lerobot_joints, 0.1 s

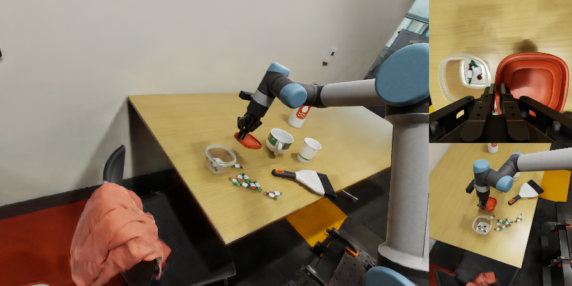R joints -209 -53 85 -119 -81 -14, 672 -174 144, 3 17 -98, -27 -95 -17, 7. Camera 296 644 661, 42 -71 -56, -71 -64 29
{"j1.pos": -209.0, "j2.pos": -53.3, "j3.pos": 85.4, "j4.pos": -118.8, "j5.pos": -80.6, "j6.pos": -13.8, "grip.pos": 8}

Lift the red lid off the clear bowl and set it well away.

{"j1.pos": -209.1, "j2.pos": -53.7, "j3.pos": 85.3, "j4.pos": -118.9, "j5.pos": -80.8, "j6.pos": -13.8, "grip.pos": 0}
